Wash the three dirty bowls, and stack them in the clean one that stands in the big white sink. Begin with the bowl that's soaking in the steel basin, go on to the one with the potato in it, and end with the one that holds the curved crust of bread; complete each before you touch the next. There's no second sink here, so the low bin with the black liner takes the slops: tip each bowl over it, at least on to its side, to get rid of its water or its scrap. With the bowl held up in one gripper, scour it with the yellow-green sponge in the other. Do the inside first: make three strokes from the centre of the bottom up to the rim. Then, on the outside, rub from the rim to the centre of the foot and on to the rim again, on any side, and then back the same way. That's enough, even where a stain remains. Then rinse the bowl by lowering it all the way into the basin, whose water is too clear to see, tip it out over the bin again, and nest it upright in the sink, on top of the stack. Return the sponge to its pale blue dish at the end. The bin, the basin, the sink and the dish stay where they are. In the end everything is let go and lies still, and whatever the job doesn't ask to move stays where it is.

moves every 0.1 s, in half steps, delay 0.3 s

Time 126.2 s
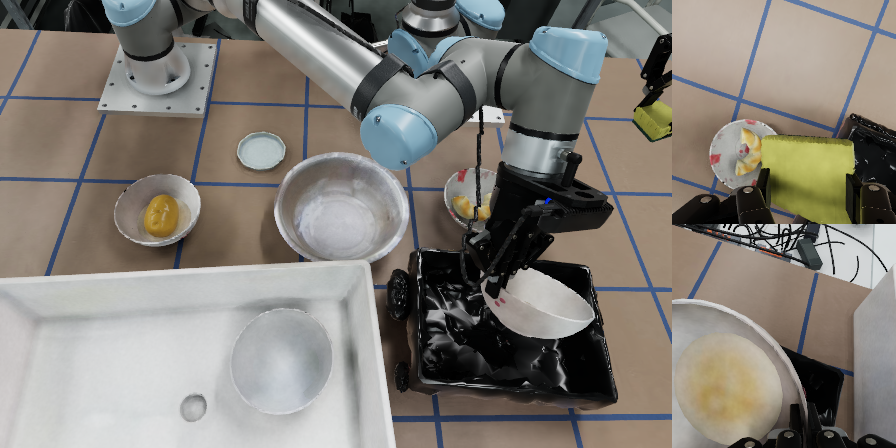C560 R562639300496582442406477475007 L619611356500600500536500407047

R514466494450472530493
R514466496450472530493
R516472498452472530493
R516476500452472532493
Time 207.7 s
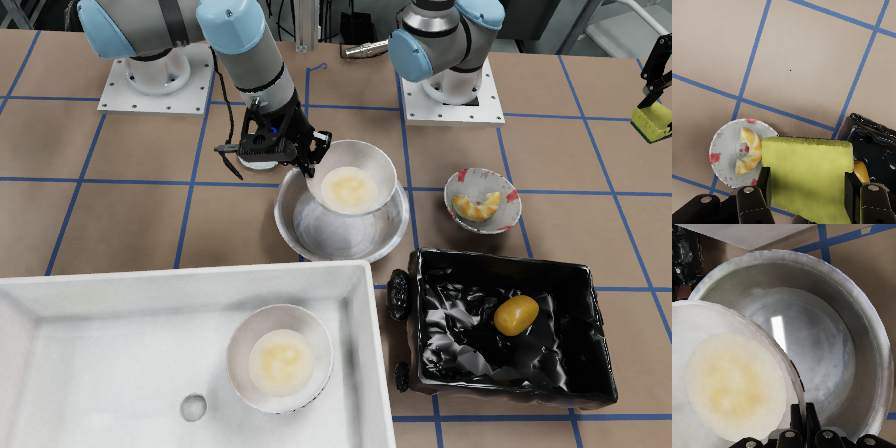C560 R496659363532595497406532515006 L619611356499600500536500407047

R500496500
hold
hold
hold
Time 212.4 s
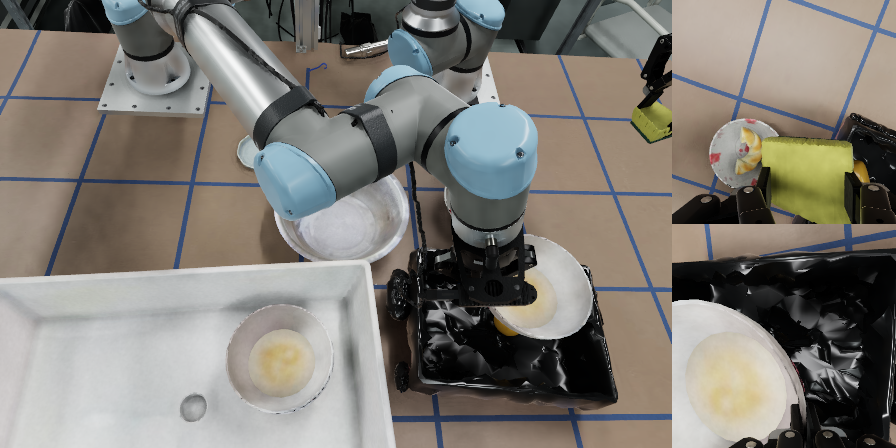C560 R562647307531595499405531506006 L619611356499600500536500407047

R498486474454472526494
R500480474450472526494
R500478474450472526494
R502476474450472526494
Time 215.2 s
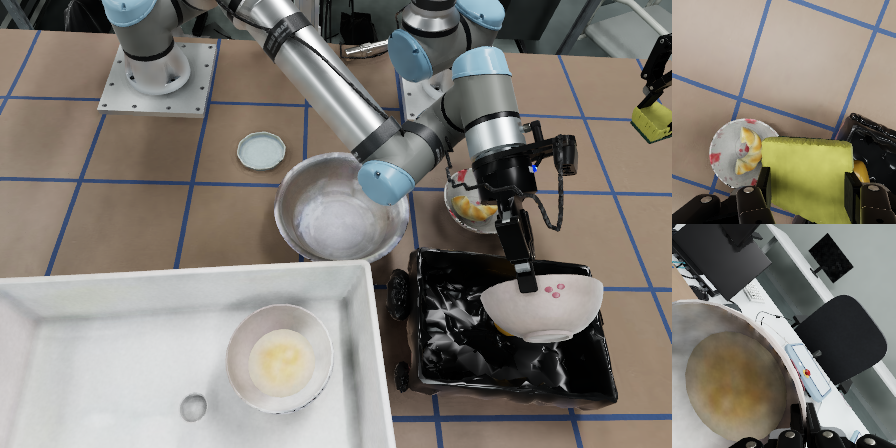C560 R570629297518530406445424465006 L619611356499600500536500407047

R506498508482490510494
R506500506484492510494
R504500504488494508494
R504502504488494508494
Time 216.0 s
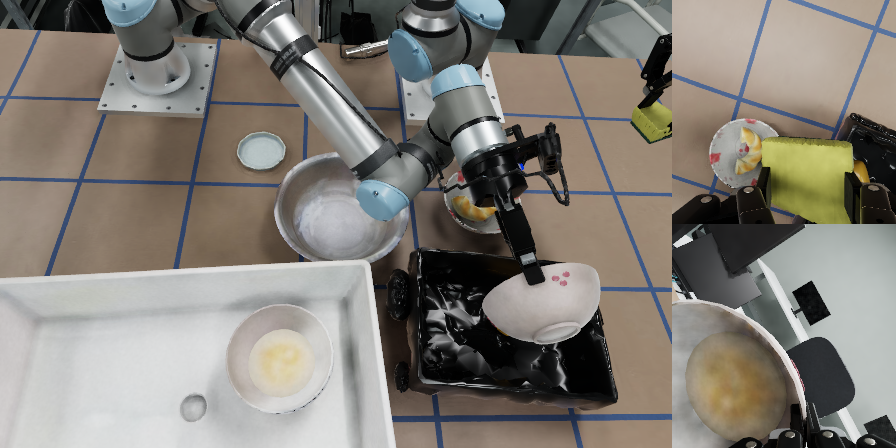C560 R572628299525514404457413476006 L619611356499600500536500407047

R504502504486492508494
R504502504486492508494
R502502502490494506494
R500502502492496504494
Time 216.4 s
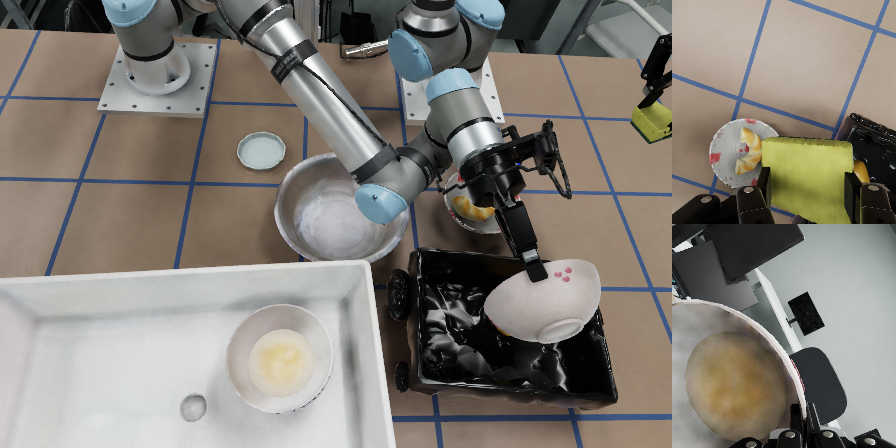C560 R573627300528510404460411479006 L619611356499600500536500407047

hold
R498504500
R498504500
R498506498
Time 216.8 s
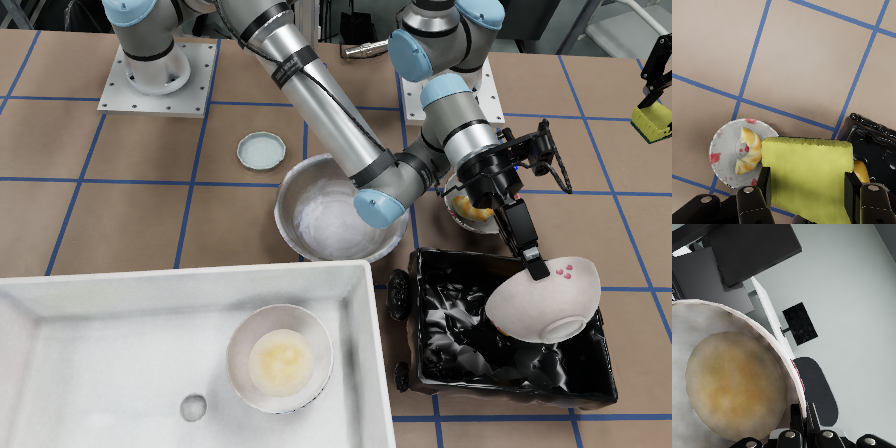C560 R573627301530506405463409482006 L619611356499600500536500407047

R498504498
R498504498
hold
hold
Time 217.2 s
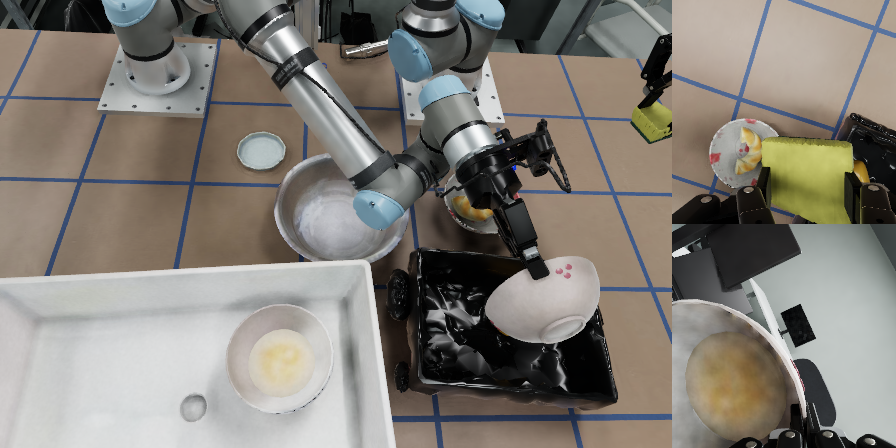C560 R573627301531505405463409483006 L619611356499600500536500407047

R498500496502500500494
R494496488508500498494
R488490474514502496494
R476480458522502492494
R463470444530504488494
R447466433538508484494
R431464427546510480494
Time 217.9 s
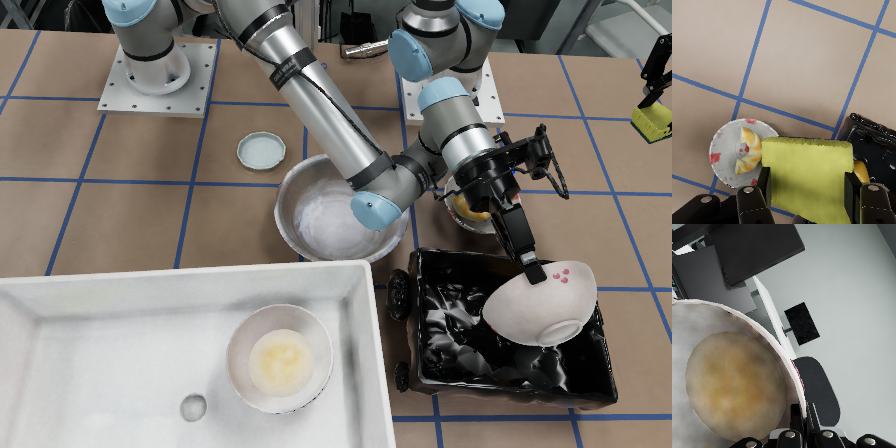C560 R572628299530508405463409481006 L619611356499600500536500407047

R413464425554516475494
R395464427560520471494
R379466435566526469494
R363468447570530467494
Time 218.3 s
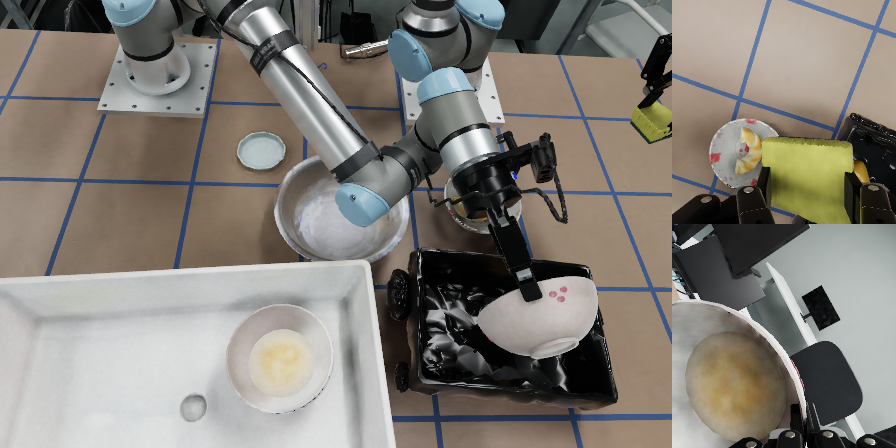C560 R566624290529522407456417467006 L619611356499600500536500407047

R350472465572536465494
R340476484572542465494
R334478502570546465494
R334480520568548467494
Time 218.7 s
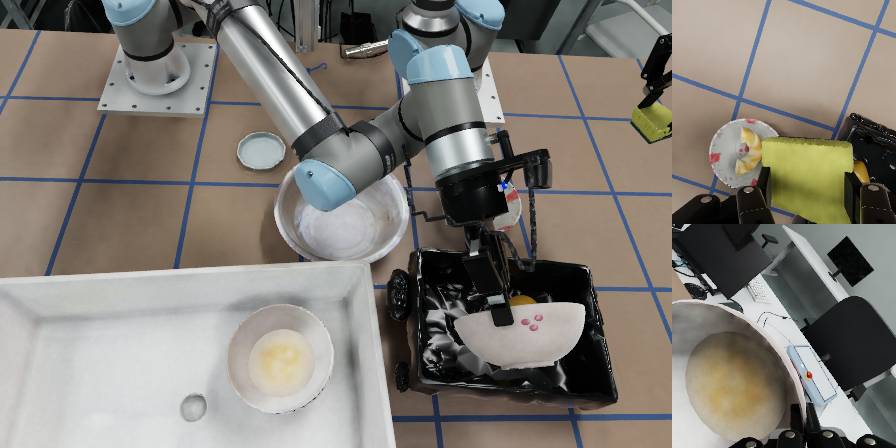C560 R553622283524541412444432453006 L619611356499600500536500407047

R338482534564550469494
R348482545558548473494
R362484551552546475494
R381486553544542480494
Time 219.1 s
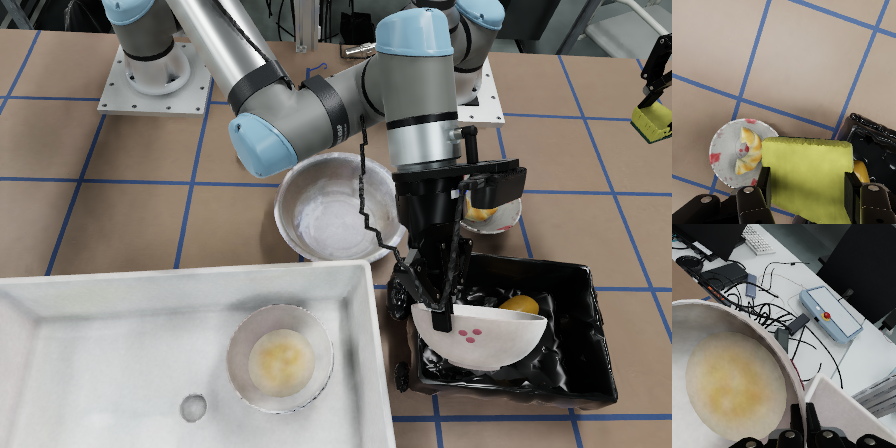C560 R534620282517563424427456448006 L619611356499600500536500407047

R402488549536536484494
R428490539526526490494
R454490526518518494494
R472492516510510496494
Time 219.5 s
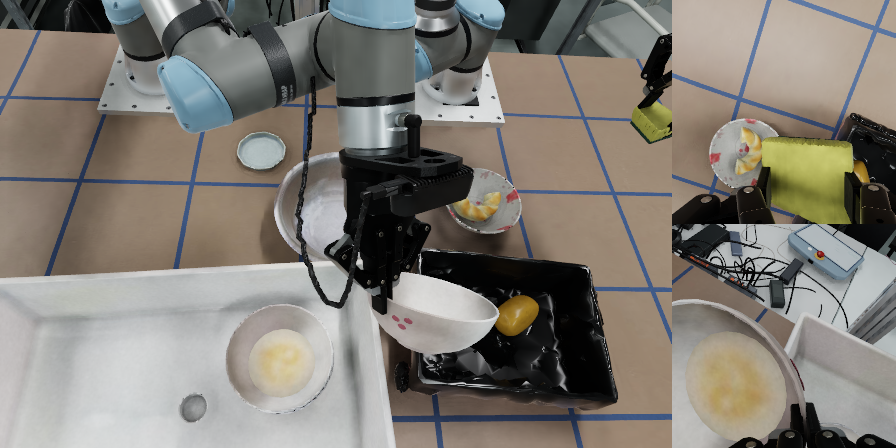C560 R517618287511577437414476455006 L619611356499600500536500407047

R486492510504506498494
R492492504
R496492504
R498494502
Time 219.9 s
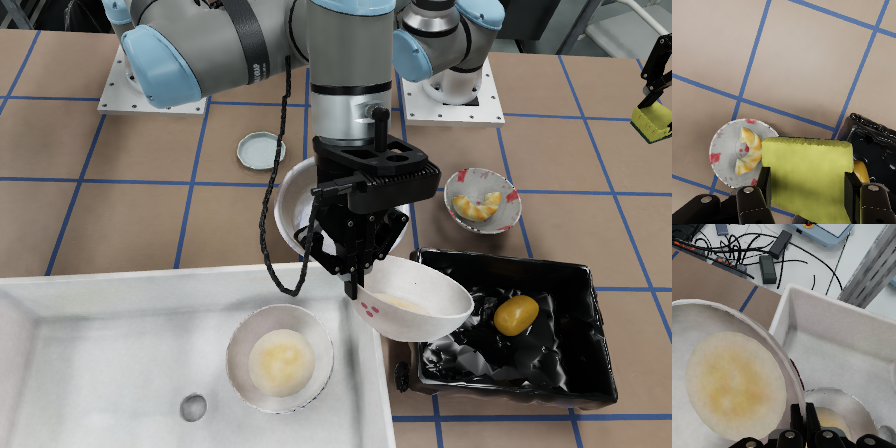C560 R511618291508582444410482461006 L619611356499600500536500407047

R498494502
R498494502
R498494502
R498494502
R498494502
R498494502
R500494500
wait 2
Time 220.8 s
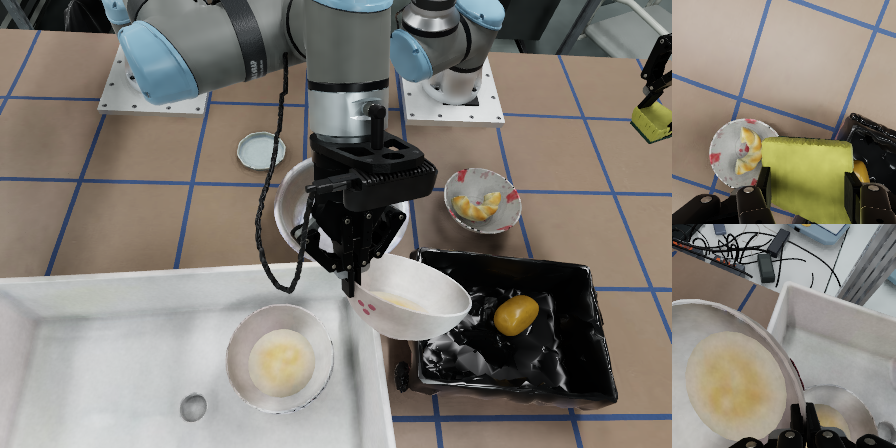C560 R510618291508582444409483462006 L619611356499600500536500407047

hold
R490512494506502498494
R460544482522506492494
R416586469542516484494
R368628461564528473494
R328654464582540463494
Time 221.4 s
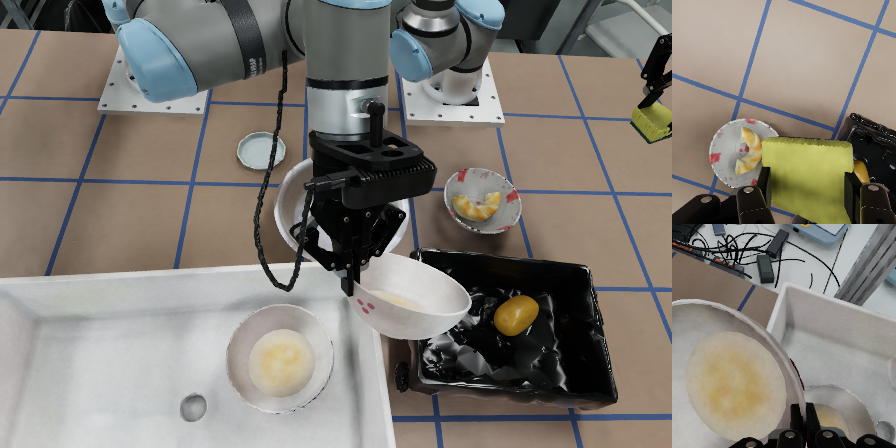C560 R509617291508583444409483463006 L619611356499600500536500407047

R306654472594552453494
R302638484593558447494
R322608494585558447494
R362574499568548457494
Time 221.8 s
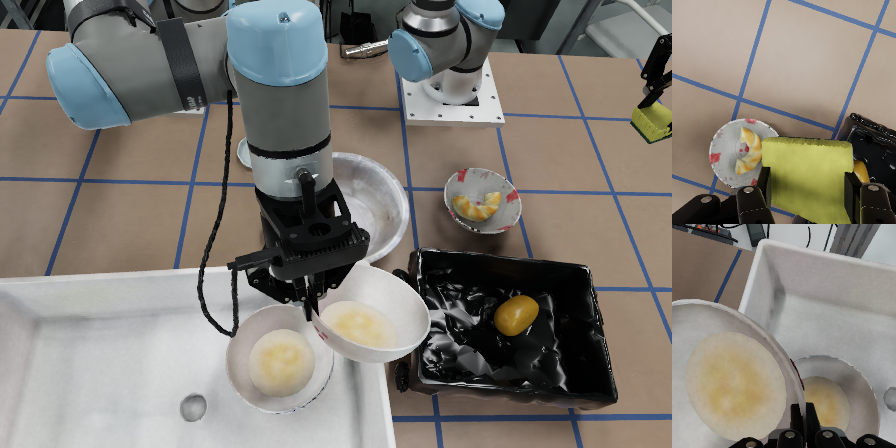C560 R496630287512592463405500470006 L619611356499600500536500407047

R408546503546534470494
R446526503528520482494
R472516500514510490494
R488510500506506496494
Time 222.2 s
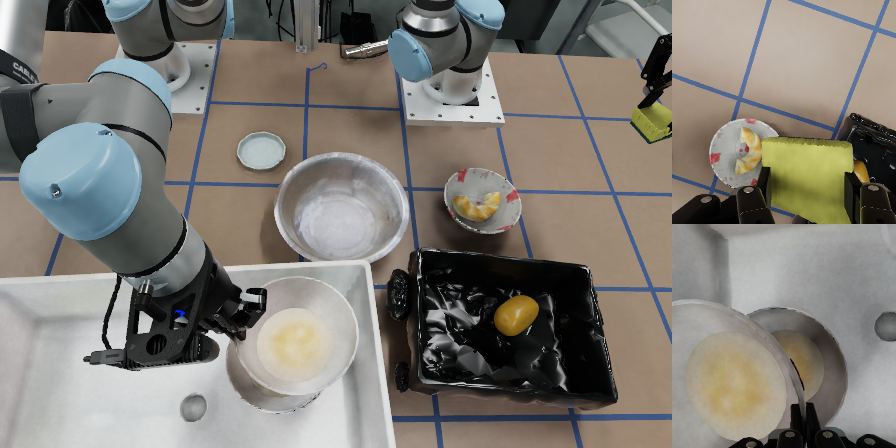C560 R474644285526596493403526497006 L619611356499600500536500407047

R496508500
R498506500
R500506500
R500506500
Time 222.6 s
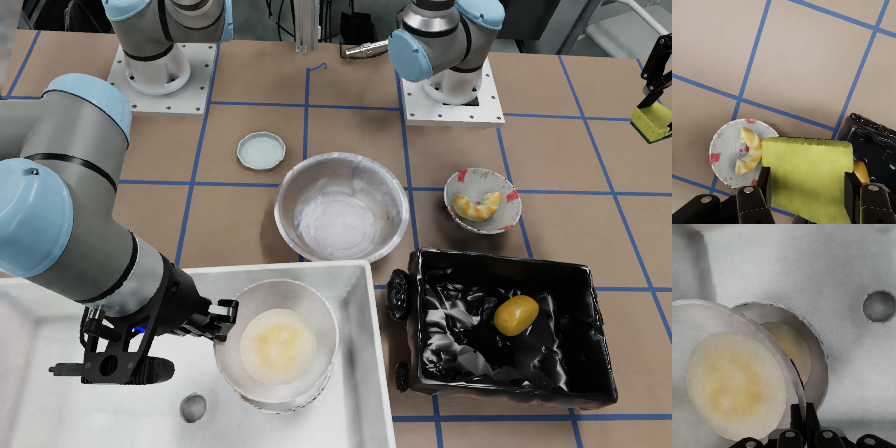C560 R469646286531595499405531505006 L619611356499600500536500407047

R500506500
R500506500
R500506500
R500506500
R500504502
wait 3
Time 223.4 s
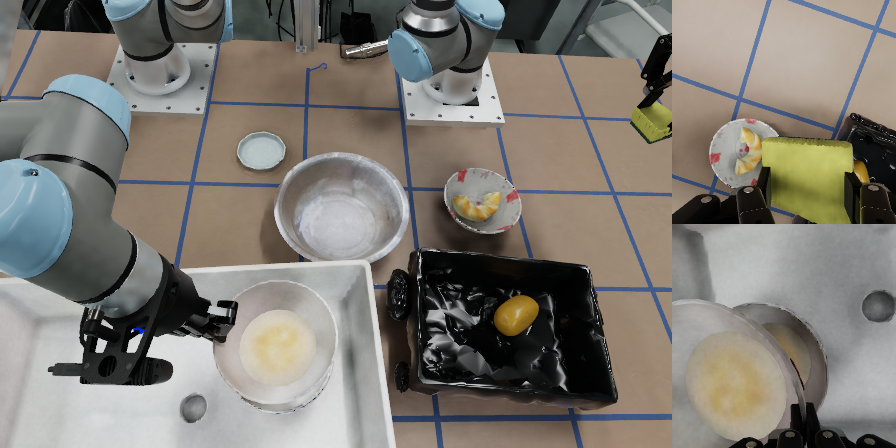C560 R469646285531595499405531506006 L619611356499600500536500407047

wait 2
R500512500502498498494
R500524500
R500534498
R500536498
R500538498
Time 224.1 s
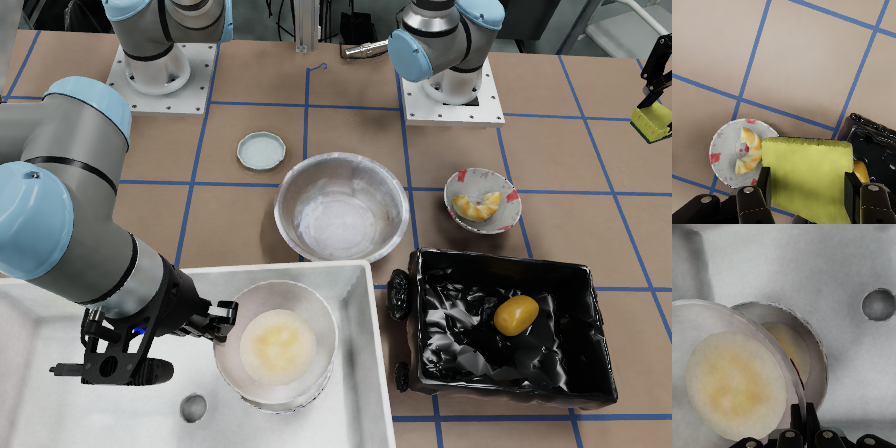C560 R469647286532595499405532506006 L619611356499600500536500407047

R500542500
R500546500
R500546500
R500548500
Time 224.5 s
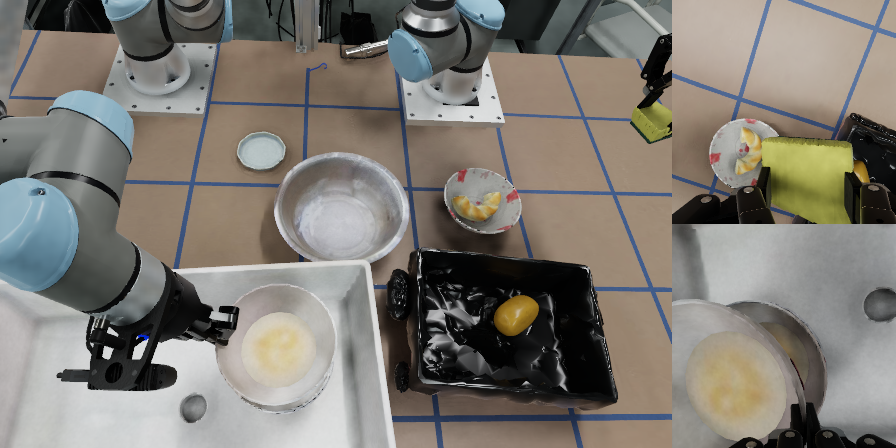C560 R469651286532595500405532505006 L619611356499600500536500407047

R500548500
R500548500
R500548500
R500538500
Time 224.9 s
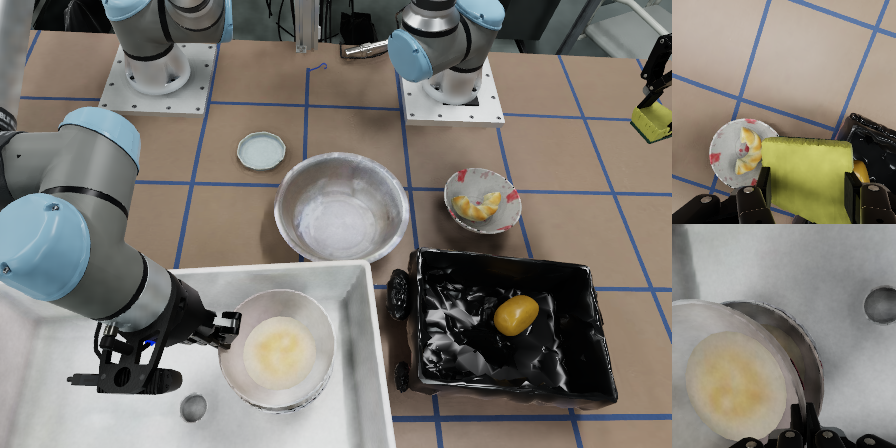C560 R469656286532595500405532505006 L619611356499600500536500407047

R500532500
R500528500
R500522500
R500518500
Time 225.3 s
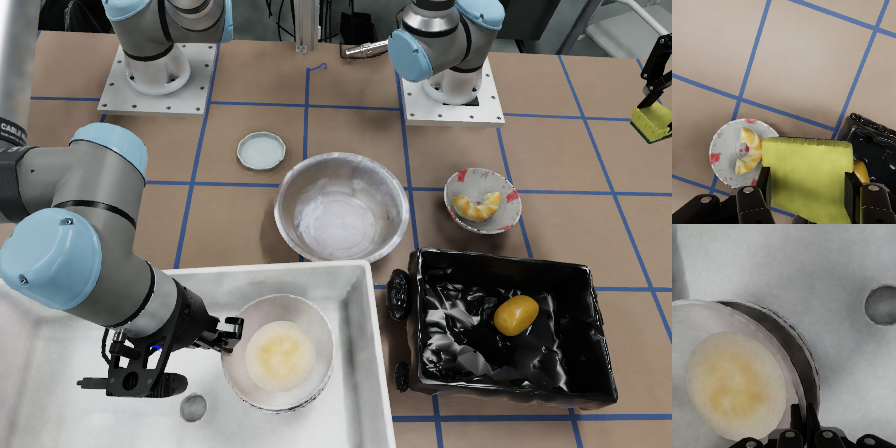C560 R469662286532595500405532505006 L619611356499600500536500407047

R500512500500500500522
R500508498500500500522
R500504498500500500522
R500502498500500500522
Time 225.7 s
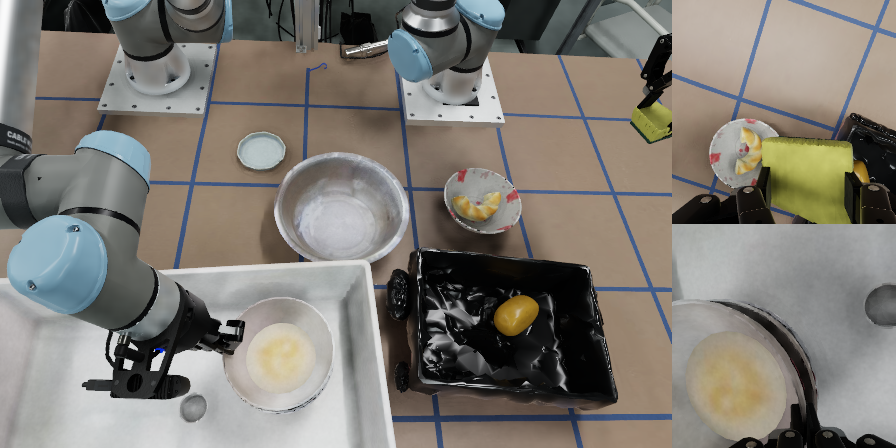C560 R469664286532595500405532505006 L619611356499600500536500407047

R498502500500500500510
hold
hold
hold
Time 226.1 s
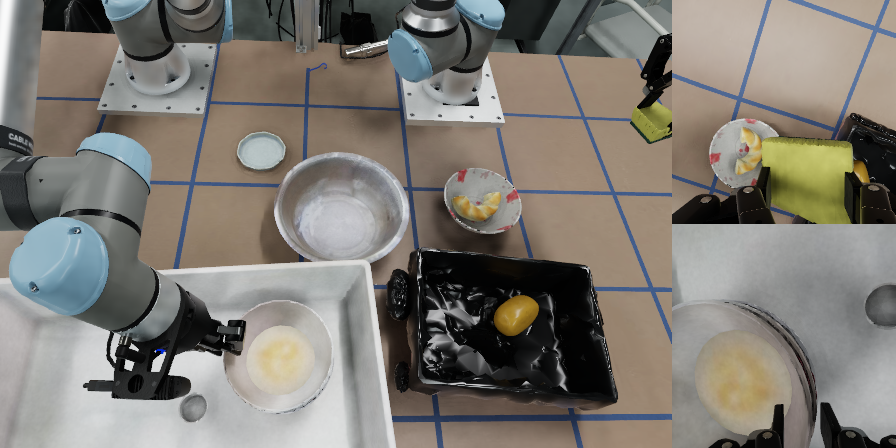C560 R469665286532595500405532505028 L619611356499600500536500407047

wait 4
R498488500
R494476500
R494476500
R490466498
R488460498
R486456498
R486450498
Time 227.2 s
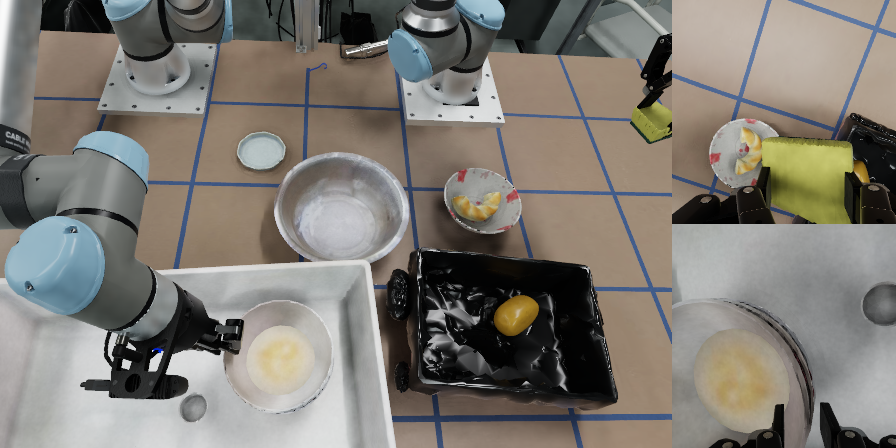C560 R468664286532595501405532506027 L619611356499600500536500407047

R488460498
R492470498
R496480498
R498488498
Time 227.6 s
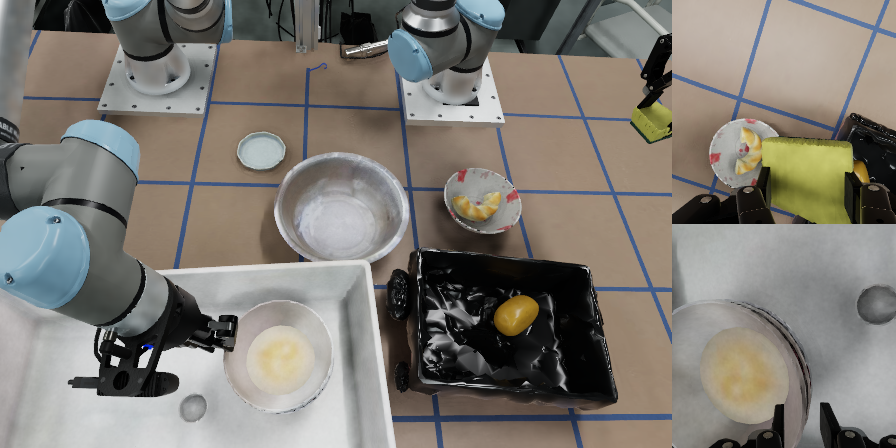C560 R467660286532595501405532506027 L619611356499600500536500407047

R500492498
R500496500
hold
hold
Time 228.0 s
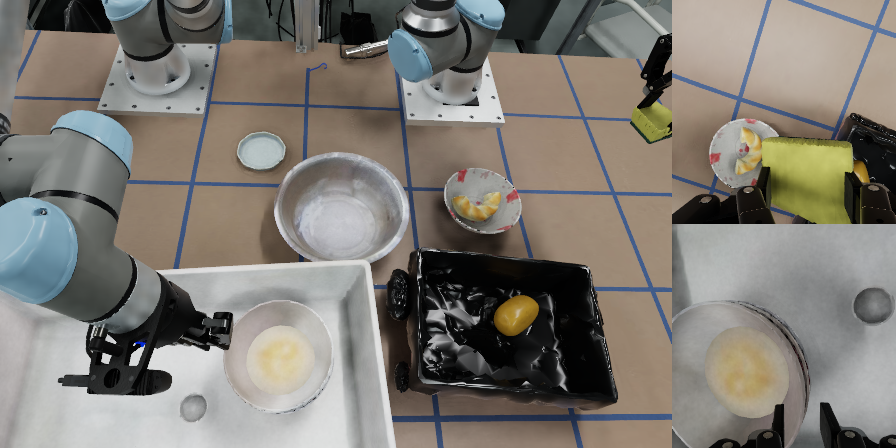C560 R466657286532595500405532506027 L619611356499600500536500407047

hold
hold
R500504500
R528496518500502500500
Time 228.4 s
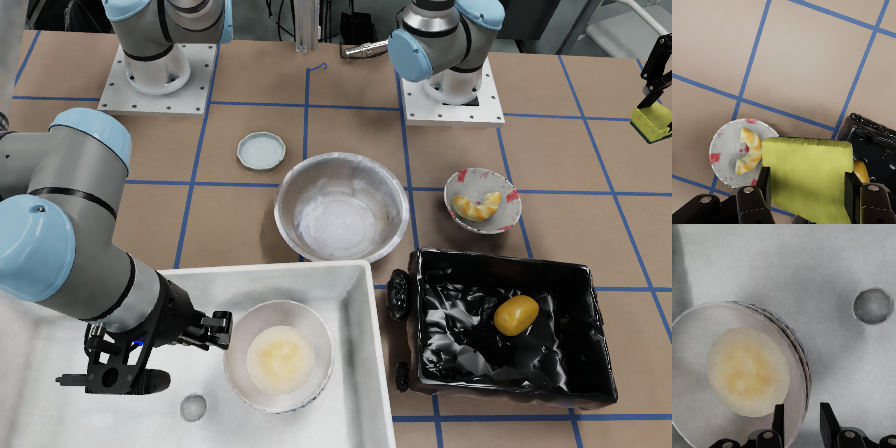C560 R466656286532595500405532505027 L619611356499600500536500407047

R593474565498508498500
R671448634498514494500
R659450626498512494500
R698438676498516492500
R647454639498512494500
R658450666498514492500
R633458651498512492500
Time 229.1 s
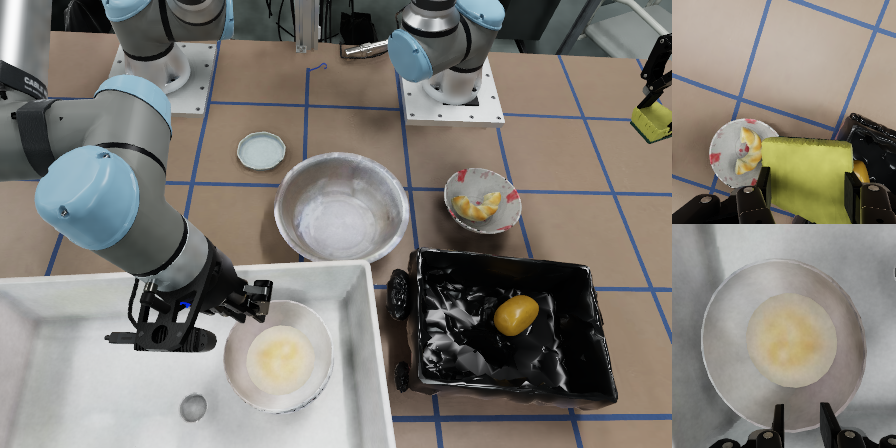C560 R481651296534594498406534509027 L619611356499600500536500407047

R599470617500508494500
R563480579500506496500
R534490544
R516496522
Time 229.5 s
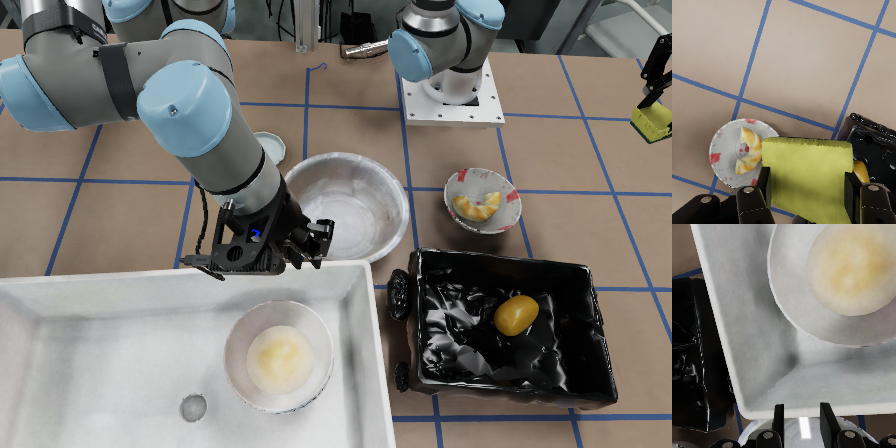C560 R499645315536593495408537514027 L619611356499600500536500407047

R508500512
R504502506
R502502504
hold
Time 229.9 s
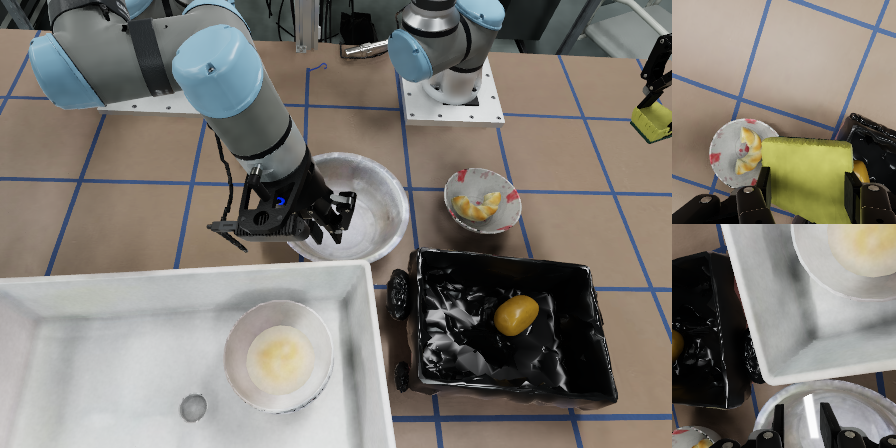C560 R505643322537593494409538516027 L619611356499600500536500407047

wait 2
R512508506
R542526520
R588552543498504500500
R639584573498508500500
R685614610496512498500
R655596596498512498500
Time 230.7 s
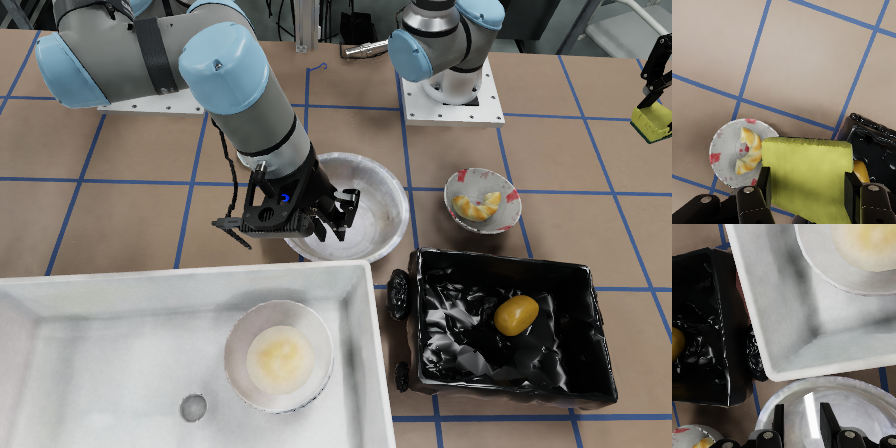C560 R507644323538592494409538516027 L619611356499600500536500407047

R675608626498514496500
R686616658498514494500
R647594633498512494500
R658600660498512492500
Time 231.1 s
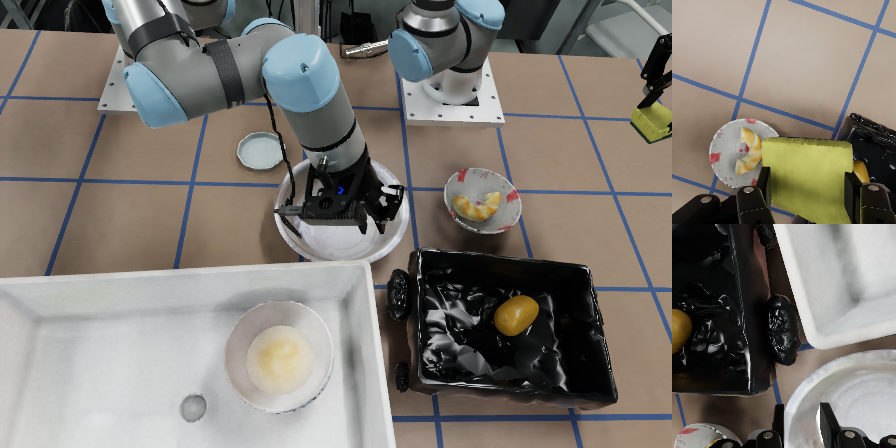C560 R525655334538592491410539519027 L619611356499600500536500407047

R654600679498514490500
R619580645498510492500
R614578655500512490500
R593568643500510490500
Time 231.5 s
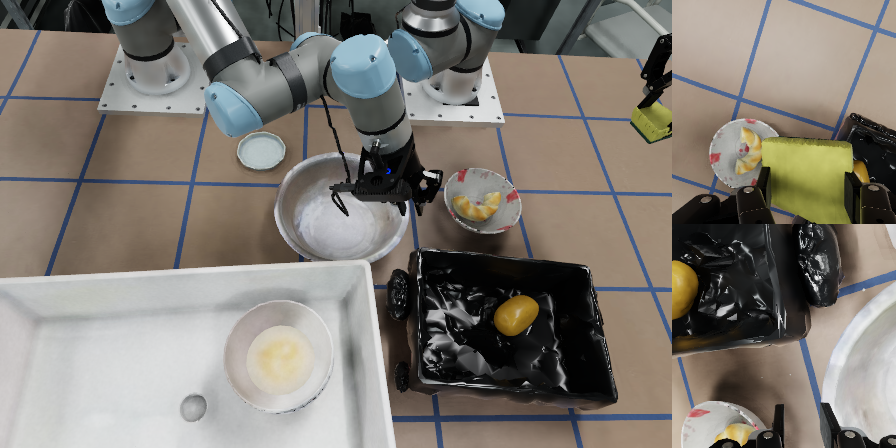C560 R545667351539591488412541523027 L619611356499600500536500407047

R575556621500508490500
R551542588500506494500
R531528554
R514516528
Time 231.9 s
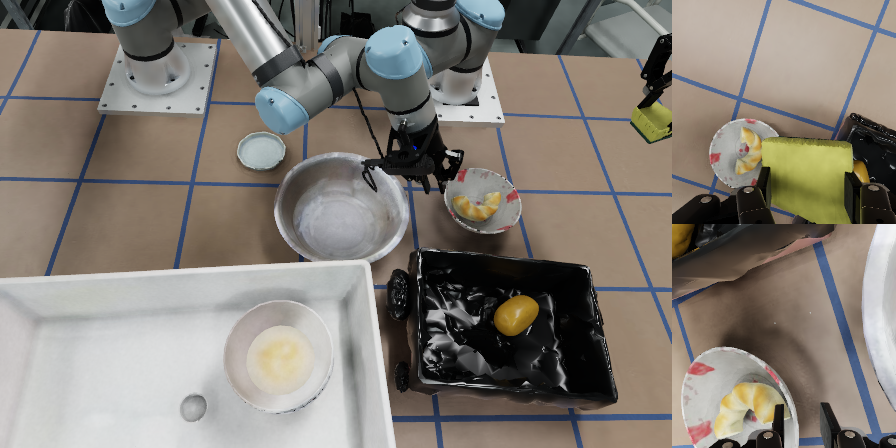C560 R560676369543589485415545527027 L619611356499600500536500407047

R506510514
R502508506
R502506502
R500506500
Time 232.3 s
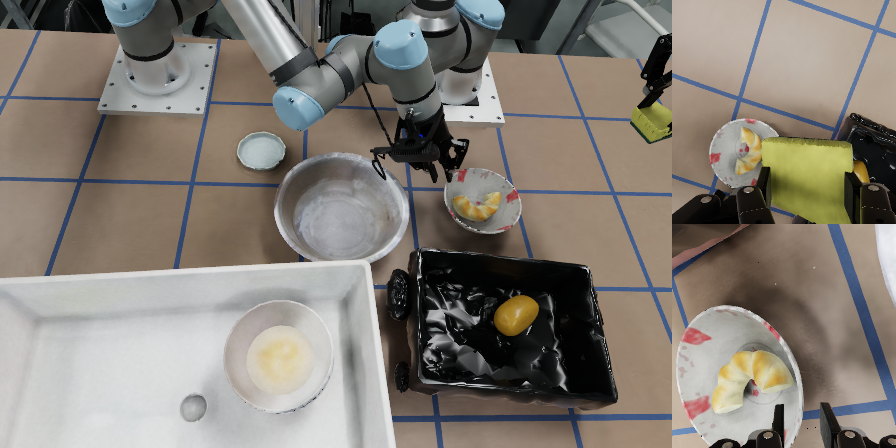C560 R565679377544588484417547529027 L619611356499600500536500407047

R500504500
R500504500
R500504500
R500504500
R500504500
R500504500
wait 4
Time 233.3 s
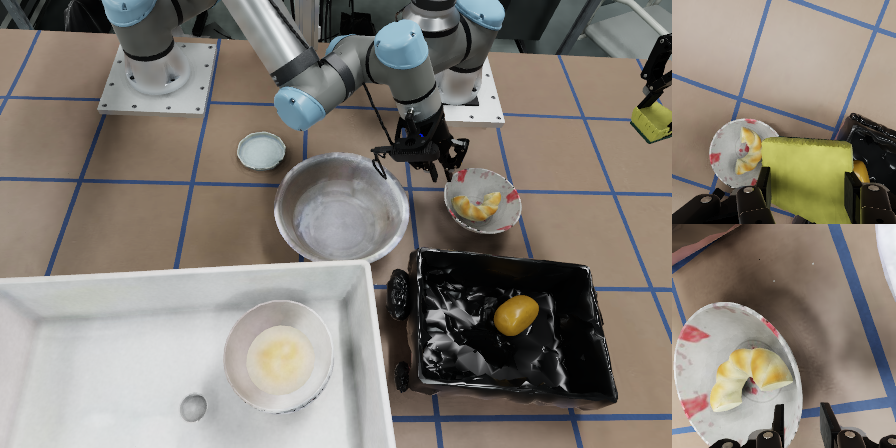C560 R565680378544588485416547529027 L619611356499600500536500407047

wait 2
R506510498
R510520496
R512524496
R516530494
R518534494
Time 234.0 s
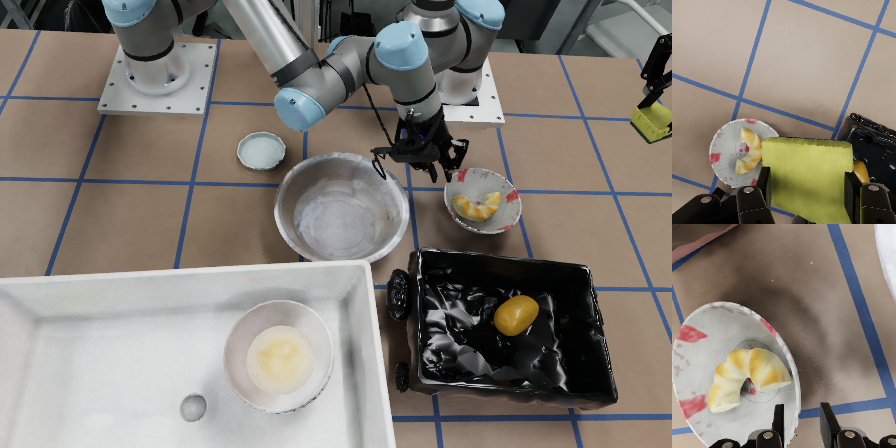C560 R565681378544588485416547529027 L619611356499600500536500407047

R520536494
R520538492
R522540492
R516530494
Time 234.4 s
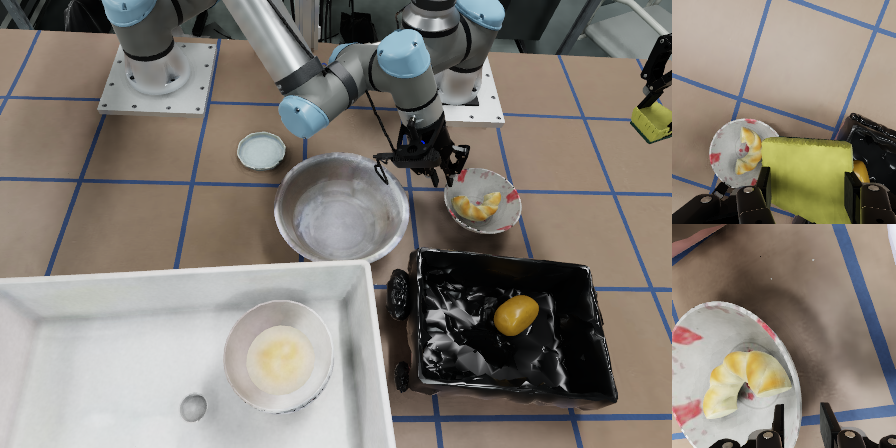C560 R566684377544588485416547529027 L619611356499600500536500407047

R514524494
R512520496
R508514498
R506510498
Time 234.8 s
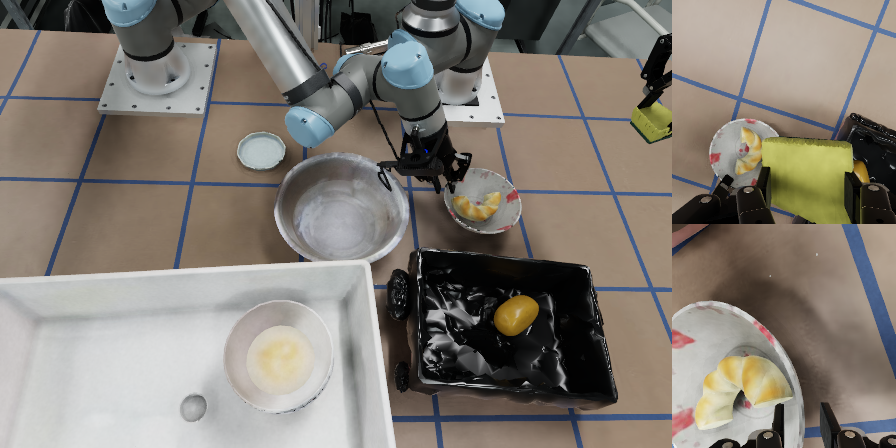C560 R569689377544588485416547529027 L619611356499600500536500407047

R504506498500500498472
R502502498500500498472
R502500500500500498472
hold
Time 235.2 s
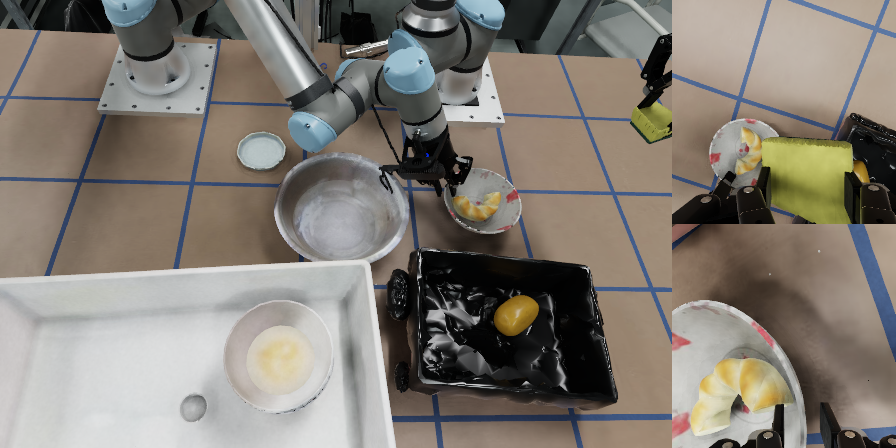C560 R570691376544588485416547529027 L619611356499600500536500407047

R498500500500500500487
R498502500500500500494
R498502500500500500494
R498502500500500500494
